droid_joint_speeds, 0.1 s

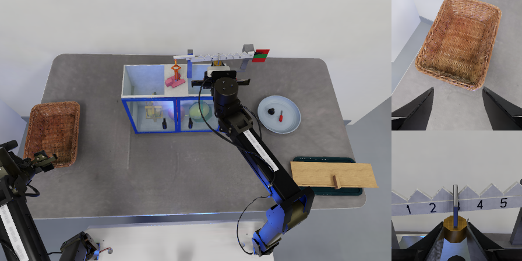R joints 26 99 95 -3 26 2, 522 -134 373, 99 1 -17, 1 -100 1, 24. L joints 32 60 68 -56 5 4, 254 435 251, 57 26 -78, 42 -91 0, 53. Camera 7 -18 1002, 42 -6 -91, -3 -100 5

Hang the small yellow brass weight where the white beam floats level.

[0.00, 0.00, -0.13, 0.13, 0.00, 0.00, 1.00, 0.00, 0.00, 0.00, 0.00, 0.00, 0.00, 0.38]
